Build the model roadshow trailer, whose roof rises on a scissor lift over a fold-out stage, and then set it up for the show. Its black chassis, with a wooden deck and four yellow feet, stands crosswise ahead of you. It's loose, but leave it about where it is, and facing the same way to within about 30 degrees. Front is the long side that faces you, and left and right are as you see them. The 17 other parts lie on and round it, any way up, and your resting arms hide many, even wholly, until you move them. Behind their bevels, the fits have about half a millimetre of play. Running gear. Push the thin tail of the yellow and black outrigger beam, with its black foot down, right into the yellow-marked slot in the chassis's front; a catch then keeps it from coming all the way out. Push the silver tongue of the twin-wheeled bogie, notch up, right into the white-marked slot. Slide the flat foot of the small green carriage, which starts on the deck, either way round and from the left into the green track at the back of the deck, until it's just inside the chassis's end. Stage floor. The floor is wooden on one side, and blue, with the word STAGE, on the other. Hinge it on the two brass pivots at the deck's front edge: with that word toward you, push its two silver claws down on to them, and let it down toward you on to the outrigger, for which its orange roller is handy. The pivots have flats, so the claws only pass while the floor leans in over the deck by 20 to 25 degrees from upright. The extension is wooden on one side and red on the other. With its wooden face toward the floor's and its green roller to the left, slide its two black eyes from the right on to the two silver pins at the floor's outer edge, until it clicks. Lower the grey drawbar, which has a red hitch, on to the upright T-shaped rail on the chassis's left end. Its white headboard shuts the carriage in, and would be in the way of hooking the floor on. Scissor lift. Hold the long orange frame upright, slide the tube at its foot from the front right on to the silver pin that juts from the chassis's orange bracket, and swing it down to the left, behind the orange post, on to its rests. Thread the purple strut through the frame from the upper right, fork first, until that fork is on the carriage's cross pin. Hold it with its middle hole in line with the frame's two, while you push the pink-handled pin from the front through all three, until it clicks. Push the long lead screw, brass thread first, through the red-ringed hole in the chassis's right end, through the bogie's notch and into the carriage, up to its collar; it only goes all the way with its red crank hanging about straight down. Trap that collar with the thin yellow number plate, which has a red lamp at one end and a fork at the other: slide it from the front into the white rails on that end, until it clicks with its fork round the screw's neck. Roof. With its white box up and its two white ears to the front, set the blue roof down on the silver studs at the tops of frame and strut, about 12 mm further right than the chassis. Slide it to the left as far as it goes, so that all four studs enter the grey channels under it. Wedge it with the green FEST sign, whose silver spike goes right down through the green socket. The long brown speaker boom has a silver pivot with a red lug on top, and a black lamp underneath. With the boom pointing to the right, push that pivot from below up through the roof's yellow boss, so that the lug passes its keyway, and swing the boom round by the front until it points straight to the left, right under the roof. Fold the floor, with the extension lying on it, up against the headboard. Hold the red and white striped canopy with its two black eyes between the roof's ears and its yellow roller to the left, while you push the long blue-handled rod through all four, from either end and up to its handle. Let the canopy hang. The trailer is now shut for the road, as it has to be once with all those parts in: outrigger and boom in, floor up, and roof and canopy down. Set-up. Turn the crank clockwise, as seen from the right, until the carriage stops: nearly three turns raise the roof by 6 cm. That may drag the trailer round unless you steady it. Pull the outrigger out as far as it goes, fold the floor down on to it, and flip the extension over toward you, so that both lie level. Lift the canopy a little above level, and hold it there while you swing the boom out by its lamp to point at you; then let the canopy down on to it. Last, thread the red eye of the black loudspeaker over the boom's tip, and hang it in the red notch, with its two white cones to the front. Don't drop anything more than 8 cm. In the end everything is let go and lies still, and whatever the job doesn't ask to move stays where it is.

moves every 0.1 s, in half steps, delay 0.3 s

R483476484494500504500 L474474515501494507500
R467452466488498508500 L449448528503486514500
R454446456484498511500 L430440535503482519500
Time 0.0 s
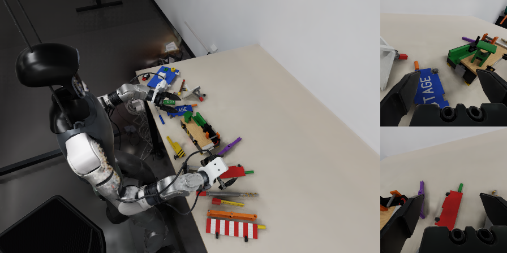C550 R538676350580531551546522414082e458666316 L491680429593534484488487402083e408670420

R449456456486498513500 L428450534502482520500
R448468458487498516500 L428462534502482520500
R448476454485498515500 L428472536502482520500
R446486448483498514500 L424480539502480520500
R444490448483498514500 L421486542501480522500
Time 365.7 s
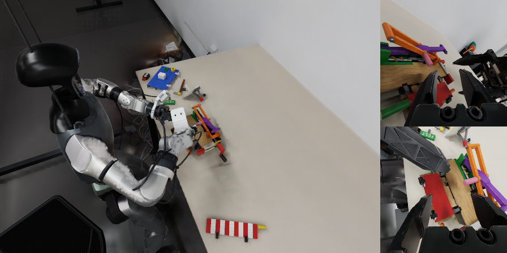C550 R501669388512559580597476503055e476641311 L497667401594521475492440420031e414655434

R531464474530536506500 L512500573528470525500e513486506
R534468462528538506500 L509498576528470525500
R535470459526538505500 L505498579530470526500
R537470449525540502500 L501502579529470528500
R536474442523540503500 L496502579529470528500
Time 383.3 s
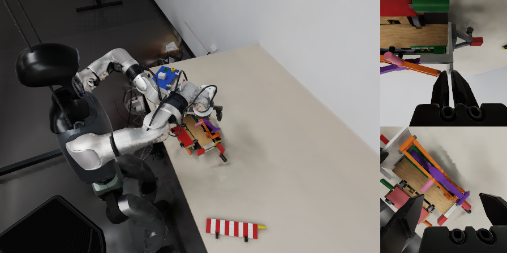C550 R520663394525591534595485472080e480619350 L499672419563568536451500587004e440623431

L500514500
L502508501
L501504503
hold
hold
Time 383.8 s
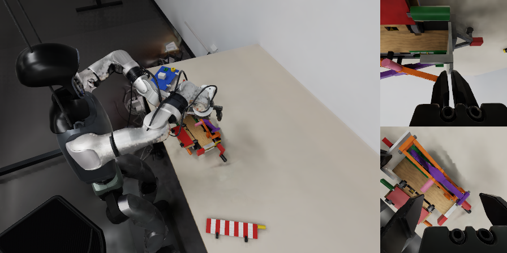C550 R520663394525591534595485472080e480619350 L499674419564568536451500587004e440625431

L500502500499502502514
L500502500499502502513
L497502501501500503510
hold
hold
hold
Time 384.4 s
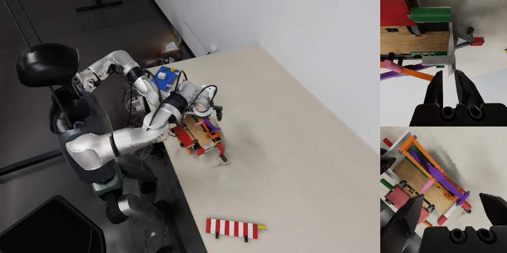C550 R520663394525591534595485472080e480619350 L500674419564569535452500588016e440624431

hold
L489488495
L481478489
L473470482
L472468479
L480478485
L491492492
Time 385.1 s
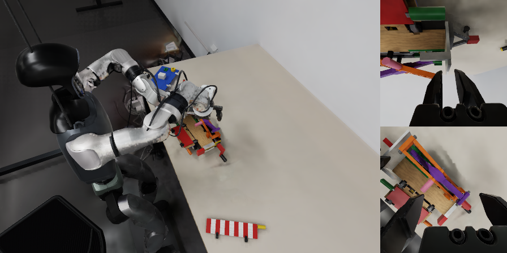C550 R520663394525591534595485472080e480619350 L497671418563568537451499587016e439623432

L498498495
hold
hold
R479500498515492500500
R458500497529484499500
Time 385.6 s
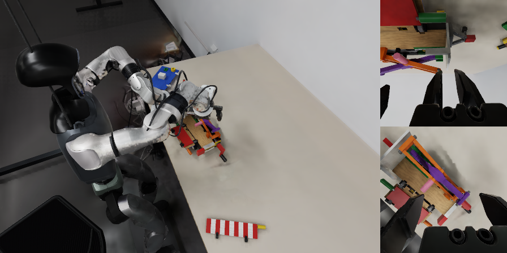C550 R520663394525591534595485472080e481621346 L495668417563568536451499587016e438621432

R444494504539480495500
R450484509544484489500
R471476507548494486500
R483472504550502485500
R496474494549510488500
R503472488550514489500
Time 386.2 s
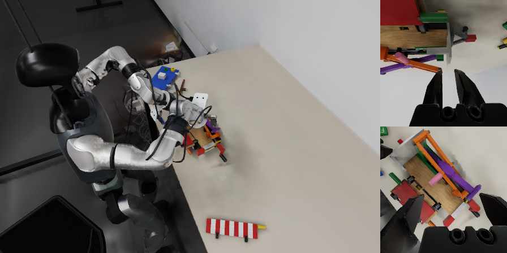C550 R514666390526580555596487474080e483630330 L495668416564568536451499587016e438621432

R514472478548520490500
R517474470544524493500
R521476457540528493500
R523476447540530493500
R524476434534532491500
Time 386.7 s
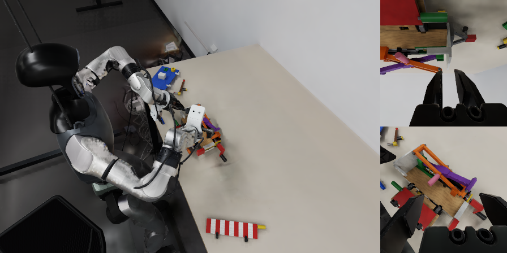C550 R515666384538559572590493458080e477642314 L495668416564568536451499587016e438621432

R523474432531534489500
R520472450522524490500
R514472447517522490500
R514472437514524488500
R511476429513528490500
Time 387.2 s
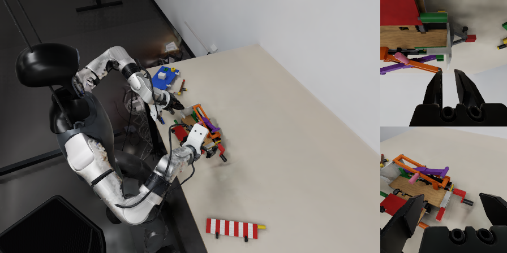C550 R519666369557543571578501437080e466648302 L495668416564568536451499587016e438621432

R507470440511522490500
R504468451507516488500e468482469
R501470461505512489500e474480474
R500474470504510491500
R498480475503508493500
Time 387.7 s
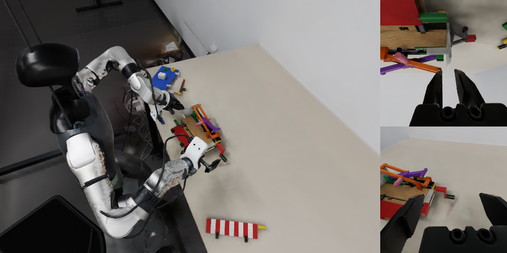C550 R521663356570535562566501425080e458648295 L495668416564568536451499587016e438621432

R499482478502508494500
R498484480502506494500
R497486481502506494500
R497488481501506494500
R499488482500506496500
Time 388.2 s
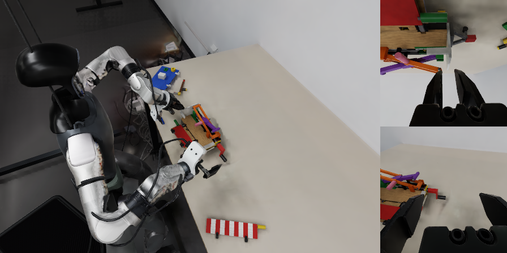C550 R521660351575531558561500421080e454645292 L495668416564568536451499587016e438621432

R499490487
R500492491
R498496495
R498498495
R497498497
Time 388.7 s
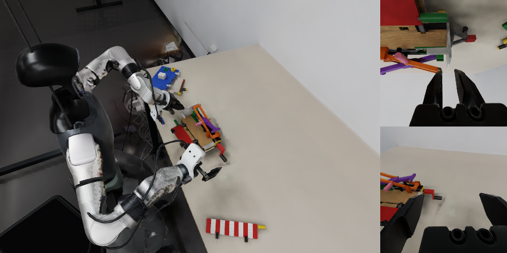C550 R521659348577529556559499419080e453645291 L495668416564568536451499587016e438621432

R499498497
hold
hold
hold
hold
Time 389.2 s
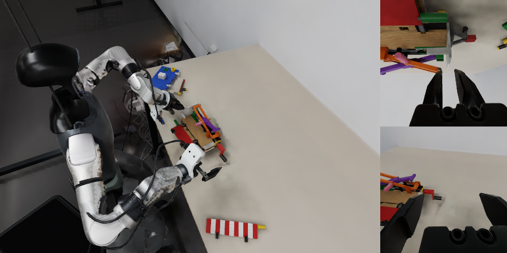C550 R521658348578529556559499419080e452644290 L495668416564568536451499587016e438621432

hold
L512494477485502494540
L524486456468504488540
L533480438457506484530
L536476433455506483511
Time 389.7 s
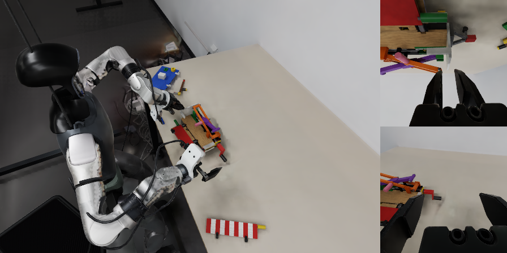C550 R521658348578529556559499419080e452644290 L496668415565569533452504587040e438622432

L534472436455504483500
L534466441455502483500
L534458447454500480500
L533454449454500480500
L531450454454500480500
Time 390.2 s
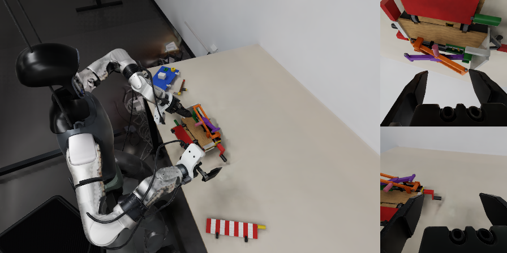C550 R521658348578529556559499419080e452644290 L502663402573568508457538582060e439624432

L532448457454500480500
L530444465454498480500
L529442469454496480500
L527438477454496480500
L526438481455496478500
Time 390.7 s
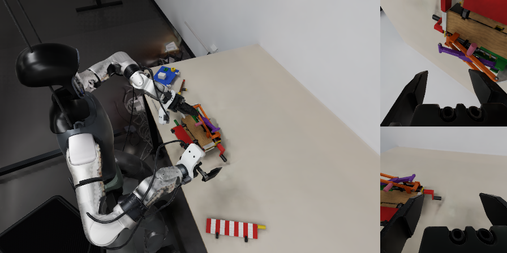C550 R521658348578529556559499419080e452644290 L508655394581558489462565566060e440627431

L524434489455494478500
L524434495457492479500
L523434503456490481500
L520436509456490481500
L519436517454490480500
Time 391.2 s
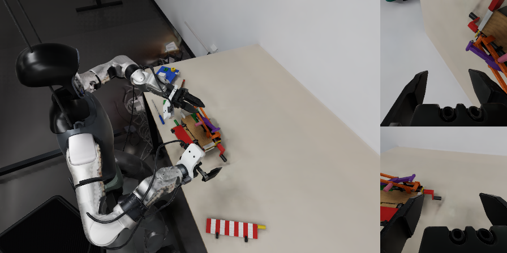C550 R521658348578529556559499419080e452644290 L513644391588541477470587538060e439631431

L517436521457490479500
L516438529457488479500
L515440535456486481500
L513444540456484481500
L511446546456484481500
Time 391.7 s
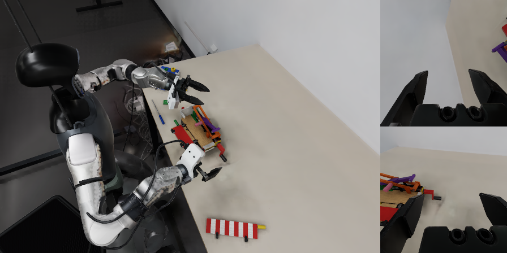C550 R521658348578529556559499419080e452644290 L517632396595519476480598502060e438635432

L507452553458482482500
L506454557458482482500
L503460563460480483500
L501466568460480483500
L497474573461478485500
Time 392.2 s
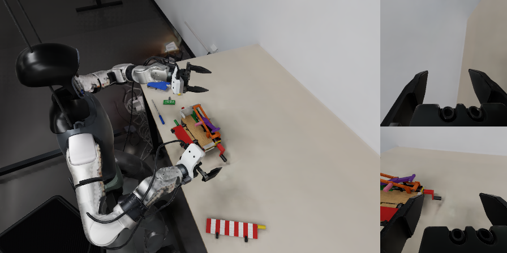C550 R521658348578529556559499419080e452644290 L519625406599504486492596472060e437639432

L496476575461478485500
L493484577461478485500
L490488578461476485500
L485496581462476486500
L483500580464476489500
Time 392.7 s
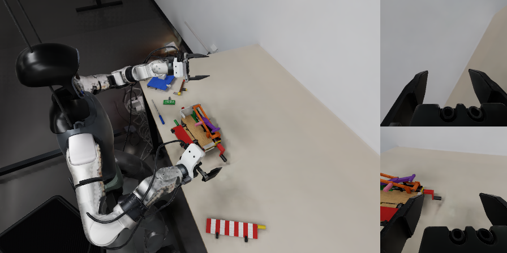C550 R521658348578529556559499419080e452644290 L519622422600493504508583445060e435644432

L488498554475484492500
L486502548477484492500
L482512556475480492500
L486512548479484493500
L483512549479484493500
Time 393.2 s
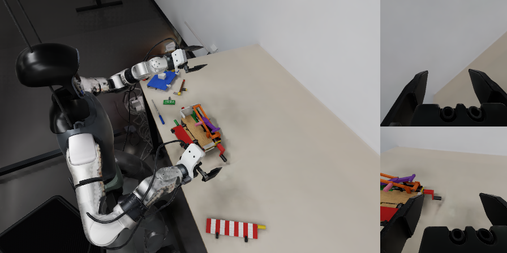C550 R521658348578529556559499419080e452644290 L516624440596490526526565429060e432649431

L478518556476482494500
L480518546478484495500
L477520547478482495500
L474526550476480494500
L476526546478482495500
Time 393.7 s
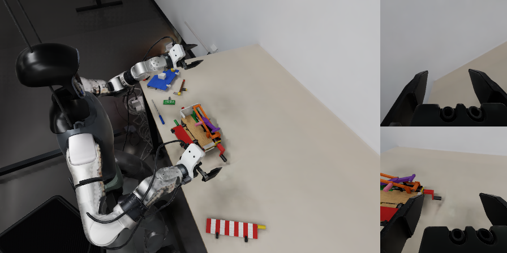C550 R521658348578529556559499419080e452644290 L512629452591493540538552423060e431652430

L475528543478482495500
L472532545477480497500
L474532541479482498500
L470534539481482498500
L465540540479482498500
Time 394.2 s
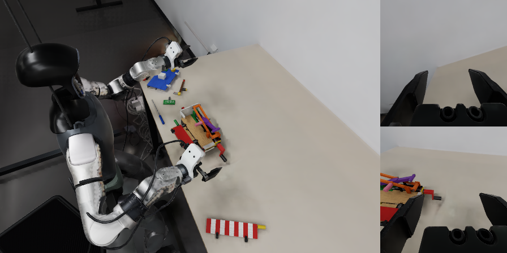C550 R521658348578529556559499419080e452644290 L505638464582501557553536423060e429656429

L468540534481482498500
L468540534481482498500
L464542532480480500500
L465544531480482500500
L462544527480482500500
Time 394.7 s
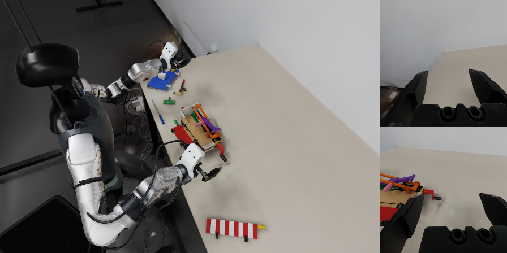C550 R521658348578529556559499419080e452644290 L498646473573511567564524427060e427659427

L460548526480482500500
L461548525480482500500
L459548519482482501500
L457550518481480503500
L459550515481482503500
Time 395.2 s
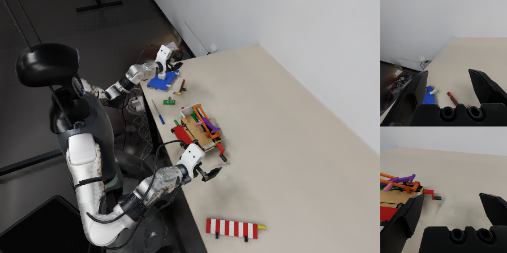C550 R521658348578529556559499419080e452644290 L487659482561524576575513435060e424662425

L456548511482482501500
L454552506481482503500
L459548504483484504500
L476524500490490502500
L482520501493492501500
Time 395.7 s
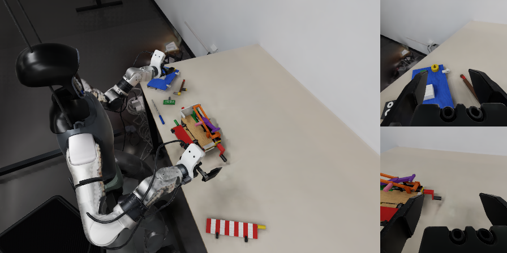C550 R521658348578529556559499419080e452644290 L474673486545541580586505449060e422665423

L484522497493494501500
L484522497495494502500
L488514497497496503500
L494510498497498501500
L497508497497500501500
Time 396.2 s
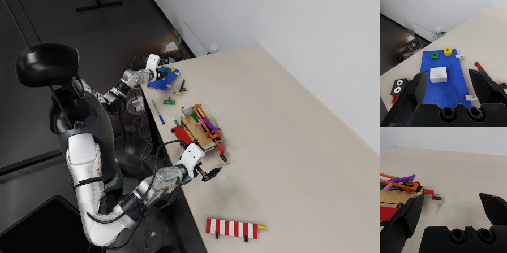C550 R521658348578529556559499419080e452644290 L468679488537547580590502457060e421667421

L500508496497500501500
L501506494
L500506496499500502500
L502502494
L506498496
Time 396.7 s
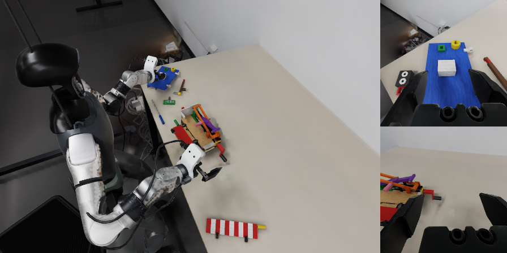C550 R521658348578529556559499419080e452644290 L464683488533552579592501461060e420667421

L511494494
L513492495
L513490495
L513490495
L513490495
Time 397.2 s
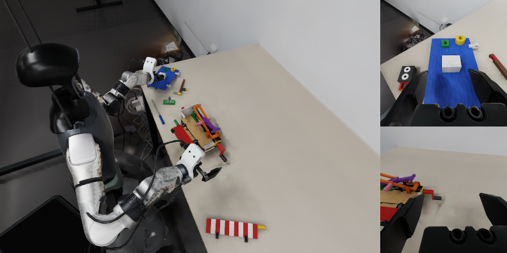C550 R521658348578529556559499419080e452644290 L463685489531553579593501462060e420668421

L511490494
L508492497
L505494498
hold
hold
hold
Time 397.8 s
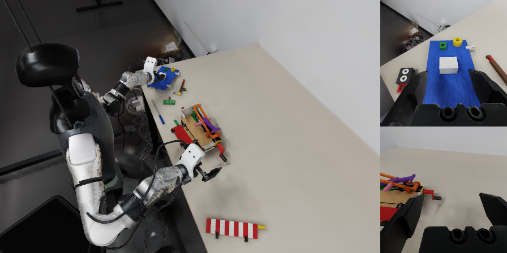C550 R521658348578529556559499419080e452644290 L465684488533551579592501461060e420667421

L505512513
L510524526498498499500
L507524525
L504522526
L504516526
L505516528
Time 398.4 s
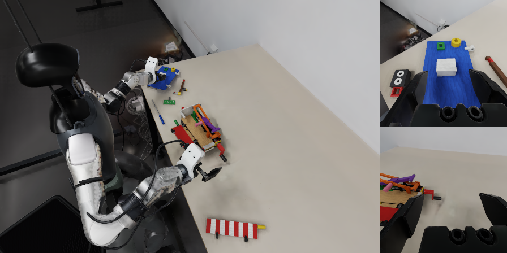C550 R521658348578529556559499419080e452644290 L467686491534552579592499461060e421666422

L503514523
L500510515
L501506513
L503506514
L504506517
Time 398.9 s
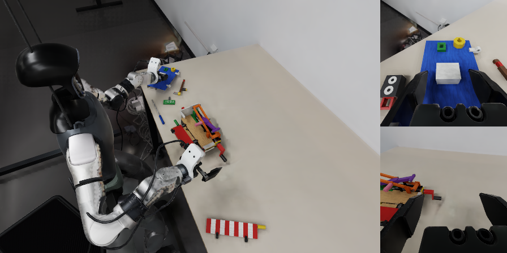C550 R521658348578529556559499419080e452644290 L468689495533552579592499461060e424663425

L504508517
L503506514
L499504508
L498500506
L498498504
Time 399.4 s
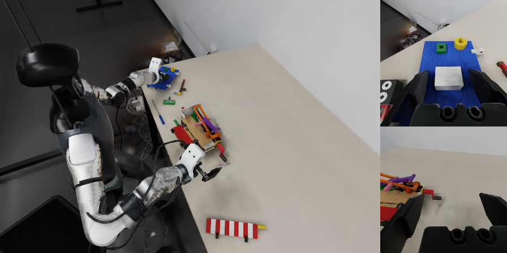C550 R521658348578529556559499419080e452644290 L469691497533552579592499462060e425661426

hold
L498496504
hold
hold
L500500500500500500460
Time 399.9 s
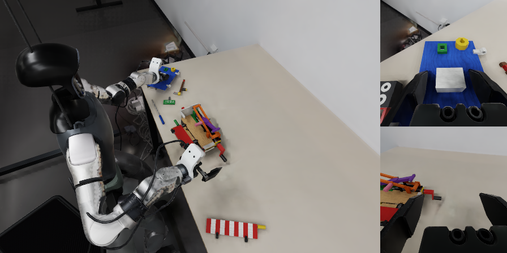C550 R521658348578529556559499419080e452644290 L469691498533552579592500462060e426660427

L500500500500500500460
L500500500500500500460
L500500500500500500467
L500500500500500500467
L500500500500500500467
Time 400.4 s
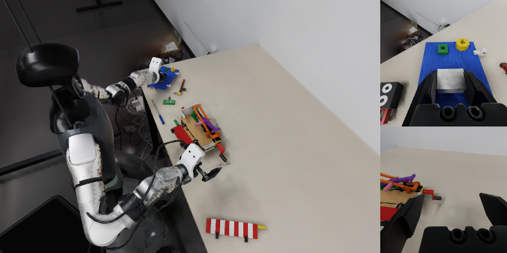C550 R521658348578529556559499419080e452644290 L469691498533552579592500462034e426660427

L501472498
L500444500
L500448500
L499470502
L503490499
L500494500
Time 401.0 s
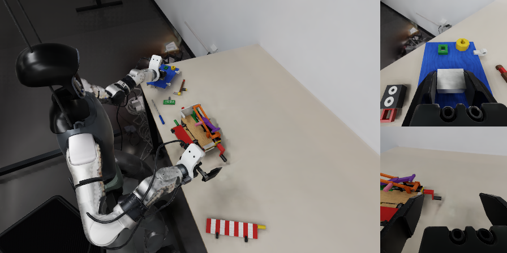C550 R521658348578529556559499419080e452644290 L469685498532552579592502461034e425660427

L501492503
L502496501
hold
hold
hold
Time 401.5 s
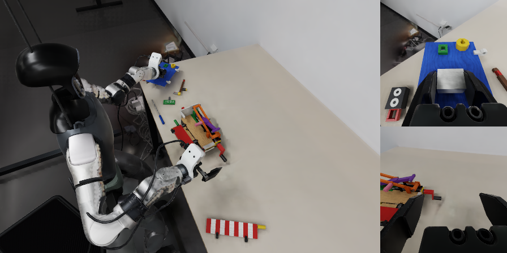C550 R521658348578529556559499419080e452644290 L469684498533552579592502461034e425660427

hold
R512486492497504488460 L522480494504510495490
R524474484494508478460 L545460487508520491490
R531468479492510473460 L557448483511526490490
R532464477493512471472 L562442479512528488490
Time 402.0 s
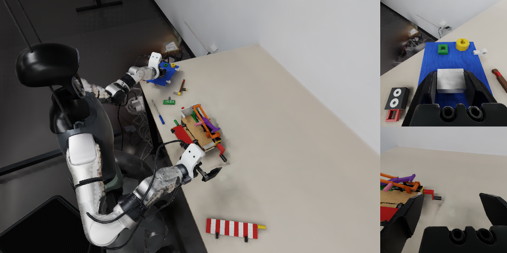C550 R521658348578529555558498419068e452644290 L469683498533551579592501461034e425660427

R532460477492512468485 L560442476514528488490
R530460480491510470495 L557444474512528488490
R528458481489510469500 L558442471513528490490
R525456483490510467500 L558440466514530488490
R522458484491508470500 L554446465511528490490
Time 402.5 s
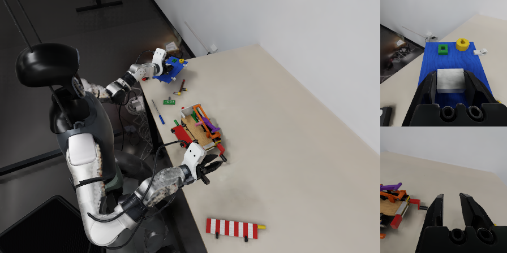C550 R528651343587515548550482415022e453645291 L481673494553542574582497443034e426659428

R520450485489508465500 L557442455513532490490
R518444484487508460500 L563434445514538488490
R514436487485508454500 L567430431516542487490
R511436490485508454500 L566432424516544487490
R504442495485506459500 L557440424516540489490
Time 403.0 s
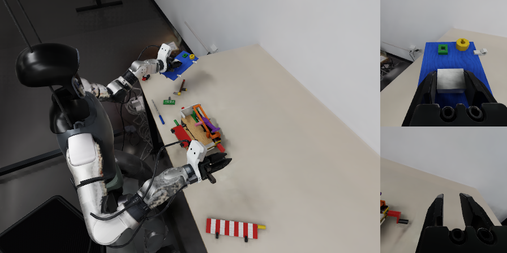C550 R532641340591497542538464415021e454645291 L493661485571530563567497426034e428657428

R500446500486504461500 L549446427513538490490
R497456501488502468500 L537454440509530493490
R494458504488500468500 L533458438509530493490
R493460506486500468500 L531460433511532494490
R492462508488500468500 L527466438511530496490
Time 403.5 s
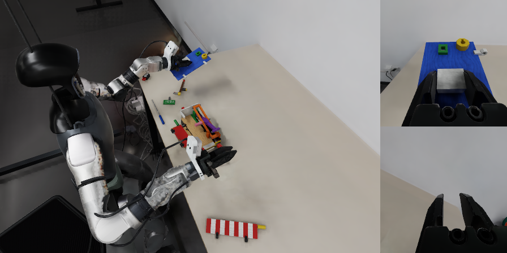C550 R533629338588474540521446419021e455645292 L505649470589519541541502409034e429655429

R489464510488500468500 L524466434511530496490
R484464513486498468500 L524466430509532495490
R486468513486498472500 L520470434508528497490
R483470514484496471500 L516472433508530497490
R480470520483494469500 L515474426510532498490
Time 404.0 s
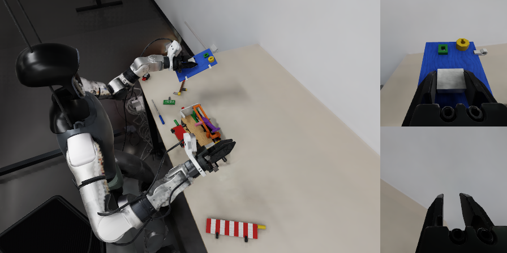C550 R531622340581460544509436424021e456645293 L510643457596515523522508403034e430654429

R481476518486496472500 L511478435508528497490
R478480521484494471500 L508480431508530497490
R474482524482494471500 L506480426507532499490
R478484521483494473500 L504480434507528499490
R476488525483492475500 L500484430509530500490
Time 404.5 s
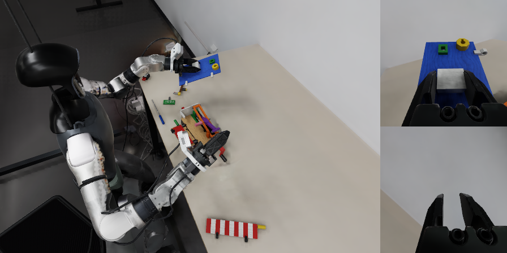C550 R527617344570450551498427431021e457644293 L513640443599513502500515401034e431653430

R474492526481490474500 L497490427508532501490
R476494525484492478500 L496488435506528501490
R474500526482492477500 L492490433506528501490
R472504529479490473500 L487494429508532501490
R476506525481490479500 L489494439506528501490
